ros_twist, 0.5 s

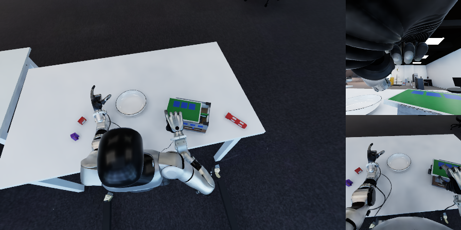R 249 -149 147, 75 20 -63, -63 -4 -77, 29, tips -12 -76 134, -12 -118 132, 0 -81 80, 14 -82 76, 29 -85 72. L 466 183 118, 73 -64 24, 65 76 9, 88, tips -18 37 135, -21 148 127, 0 80 79, 14 84 74, 31 84 74. Camera -142 -125 831, 50 -6 -87, -14 -99 0

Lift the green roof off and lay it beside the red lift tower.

right_twist: {linear: {x: -0.016, y: -0.001, z: -0.086}, angular: {x: -0.09, y: -0.31, z: 0.01}}
right_gripper: {position: 0.033}
right_thumb: {thumb_x: 0.000, thumb_y: 0.000, thumb_z: 0.000}
right_index: {index_x: 0.000, index_y: 0.000, index_z: 0.000}
right_middle: {middle_x: 0.000, middle_y: 0.000, middle_z: 0.000}
right_ring: {ring_x: 0.000, ring_y: 0.000, ring_z: 0.000}
right_little: {little_x: 0.000, little_y: 0.000, little_z: 0.000}
left_twist: {linear: {x: 0.000, y: 0.000, z: 0.000}, angular: {x: 0.00, y: 0.00, z: 0.00}}
left_gripper: {position: 0.088}
left_thumb: {thumb_x: 0.000, thumb_y: 0.000, thumb_z: 0.000}
left_index: {index_x: 0.000, index_y: 0.000, index_z: 0.000}
left_middle: {middle_x: 0.000, middle_y: 0.000, middle_z: 0.000}
left_ring: {ring_x: 0.000, ring_y: 0.000, ring_z: 0.000}
left_little: {little_x: 0.000, little_y: 0.000, little_z: 0.000}
